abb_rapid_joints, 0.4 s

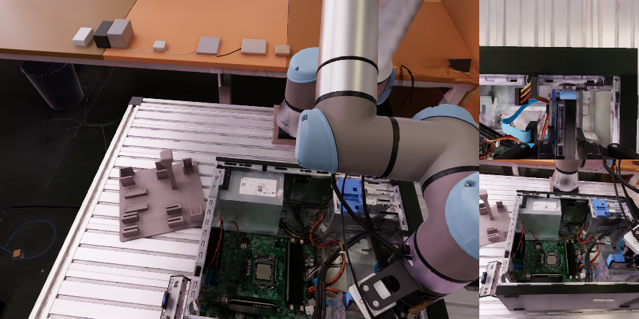R joints 88 -76 99 -113 -90 88, 571 107 180, 0 0 -100, 100 -1 0, 27. Camera 744 -117 756, -62 -6 -79, -10 100 0
MoveAbsJ [87.6,-75.6,98.8,-113.2,-90.4,88.4], vmax, fine, tool0;
g_MoveTo 27.4;

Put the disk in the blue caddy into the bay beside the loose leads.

MoveAbsJ [87.6,-75.3,99.3,-113.9,-90.4,88.4], vmax, fine, tool0;
g_MoveTo 42.4;
